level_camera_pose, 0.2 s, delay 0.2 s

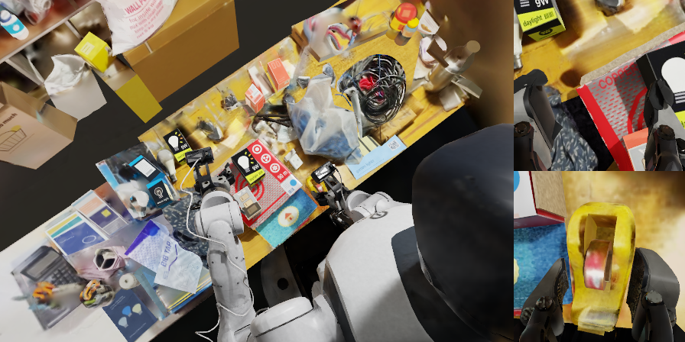R 196 1092 171, -45 80 39, 80 16 58, 51. L -137 948 203, -18 73 65, 96 0 27, 73. Camera 1129, -1 98 21, 100 1 0
R549773293455580539580516558051 L466737301482573565596500527073

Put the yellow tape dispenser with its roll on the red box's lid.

R548758291451581532572516568030 L466737301482573566596500527074
